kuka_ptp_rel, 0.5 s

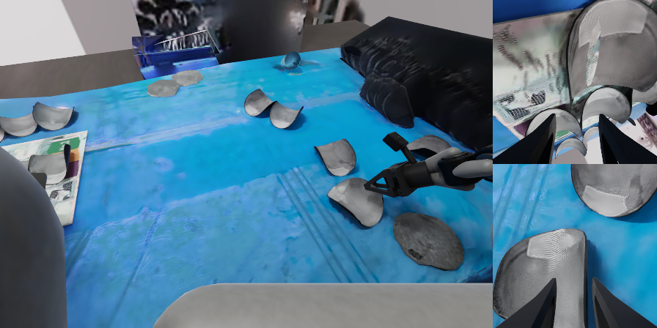R joints 4 87 -4 -122 68 35 -28, 463 -272 64, 36 55 -75, 57 -77 -29, 31. L joints -66 75 -90 -77 -83 -24 -27, 405 579 82, 29 53 -80, -35 83 43, 36. Torso joints 560. Base. Camera 64 58 549, 70 -1 -72, 0 -100 1

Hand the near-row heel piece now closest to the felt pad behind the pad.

R: PTP_REL {A1 -15.44, A2 -13.52, A3 -1.51, A4 4.74, A5 -14.14, A6 16.25, A7 -14.84}
R: GRIP(37.6)
L: PTP_REL {A1 8.11, A2 -7.54, A3 4.46, A4 12.10, A5 -3.71, A6 1.61, A7 4.28}
L: GRIP(2.1)
SET_base({forward 0.1, left 0.0, turn_left -0.19})
